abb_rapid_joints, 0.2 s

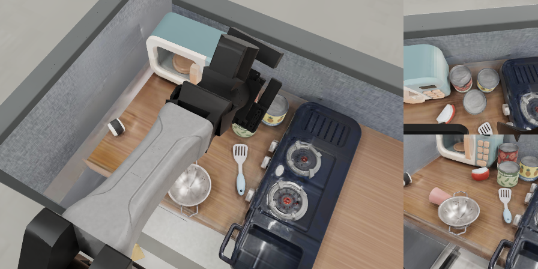R joints 0 86 67 -26 3 4, 395 -8 169, 71 -6 -70, -10 -99 -2, 74. Camera 64 -106 757, 37 20 -91, 48 -88 0
MoveAbsJ [-0.3,85.5,66.7,-25.5,3.2,4.4], vmax, fine, tool0;
g_MoveTo 74.0;

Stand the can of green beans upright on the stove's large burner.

MoveAbsJ [0.0,91.6,64.1,-21.0,5.4,6.3], vmax, fine, tool0;
